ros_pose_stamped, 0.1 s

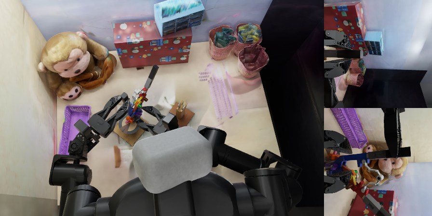R 395 87 213, 67 68 -30, 69 -72 -6, 41. L 416 130 320, 71 -70 -1, -70 -71 -1, 20. Camera 6 15 1266, 35 -2 -93, -10 -99 -2
right_pose: {position: {x: 0.3946, y: 0.0871, z: 0.2134}, orientation: {x: -0.755, y: -0.286, z: -0.537, w: 0.245}}
right_gripper: {position: 0.0410}
left_pose: {position: {x: 0.4164, y: 0.1303, z: 0.3204}, orientation: {x: 0.656, y: -0.274, z: 0.652, w: 0.265}}
left_gripper: {position: 0.0198}

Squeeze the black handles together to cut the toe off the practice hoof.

right_pose: {position: {x: 0.4171, y: 0.0607, z: 0.2308}, orientation: {x: -0.774, y: -0.257, z: -0.513, w: 0.269}}
right_gripper: {position: 0.0416}
left_pose: {position: {x: 0.4165, y: 0.1304, z: 0.3204}, orientation: {x: 0.656, y: -0.275, z: 0.652, w: 0.264}}
left_gripper: {position: 0.0000}
